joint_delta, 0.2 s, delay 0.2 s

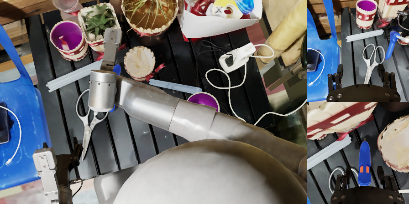R joints 25 -11 -53 -62 84 12 -80, 406 52 99, 30 -10 -95, -43 -90 -4, 53. L joints 59 12 -3 -127 -8 14 -4, 261 227 194, 81 -13 -57, -15 -99 2, 69. Camera 125 27 1267, 15 -5 -99, -32 -95 0

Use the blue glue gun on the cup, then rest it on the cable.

R539500448542555459499499
